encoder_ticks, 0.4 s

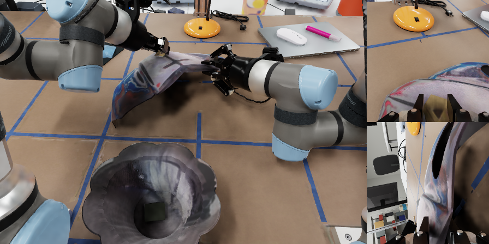R joints 99 -45 134 -245 -57 84, 507 -15 87, 67 66 -34, -33 -15 -93, 22. L joints -91 -114 -133 19 64 11, 564 114 102, 61 -44 -65, -45 -88 18, 30. Camera -68 11 481, 68 5 -73, 6 -100 -1
3172,1531,3572,-745,1402,3004,22,1010,756,539,2261,2773,2169,30

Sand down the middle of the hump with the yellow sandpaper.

3172,1531,3572,-745,1402,3004,0,1037,746,563,2214,2741,2174,0
